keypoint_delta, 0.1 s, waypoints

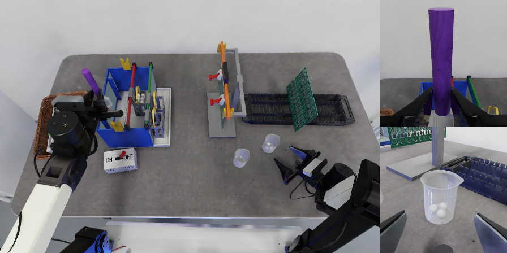R 324 818 324, -59 20 78, 79 -1 61, 74. L -266 525 389, 0 18 98, 100 0 0, 18. Camera 870, -2 88 48, 100 2 0

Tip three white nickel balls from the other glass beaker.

R505506503498495496487495496 L499500500484501499519501500
